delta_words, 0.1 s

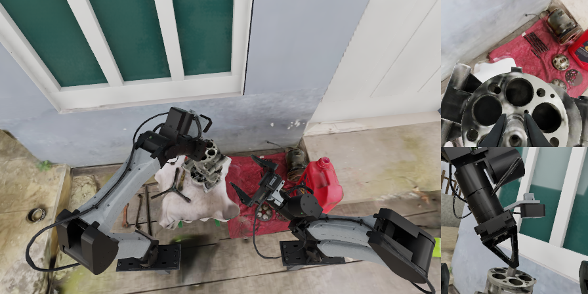R 66 624 332, -77 -40 50, 62 -25 74, 98. L -65 663 450, 40 76 51, 84 -8 -54, 13. Camera 900, 0 83 56, 100 1 0

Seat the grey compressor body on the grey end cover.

R down 5 tipright 1 open 1 L left 17 down 25 near 6 tipnear 1 tipleft 7 close 13
